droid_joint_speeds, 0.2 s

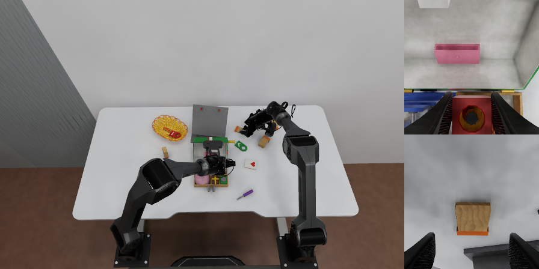R joints 6 138 -109 36 52 101, 523 -162 39, 23 45 -87, -89 45 0, 57. L joints -55 117 -72 45 37 -91, 323 -9 62, 50 0 -86, 1 -100 0, 34. Camera -156 42 1027, 54 0 -84, 1 -100 0

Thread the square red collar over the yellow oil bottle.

[0.00, 0.00, 0.00, 0.00, 0.00, 0.00, 0.43, -0.03, 0.05, -0.02, 0.02, 0.00, -0.06, 0.78]
